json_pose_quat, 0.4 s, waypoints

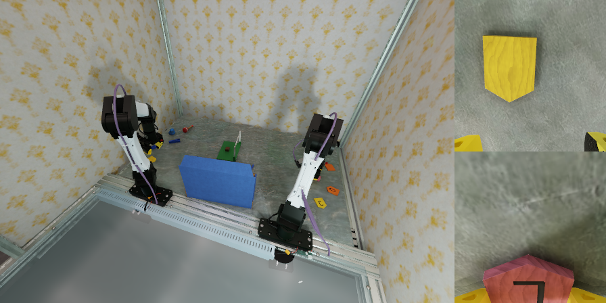R 364 -431 13, -10 -29 -95, 96 -28 -2, 39. L 218 431 75, 2 12 -99, 97 -24 -1, 53. Camera -395 -209 710, 73 25 -64, 32 -95 0
{"right": {"position": [0.364, -0.431, 0.013], "rotation": [0.085, 0.789, 0.594, -0.129], "gripper": 0.039}, "left": {"position": [0.218, 0.431, 0.075], "rotation": [0.041, -0.787, -0.614, -0.043], "gripper": 0.053}}

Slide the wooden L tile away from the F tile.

{"right": {"position": [0.367, -0.431, 0.016], "rotation": [0.091, 0.789, 0.594, -0.126], "gripper": 0.035}, "left": {"position": [0.220, 0.452, 0.073], "rotation": [0.058, -0.788, -0.608, -0.079], "gripper": 0.054}}
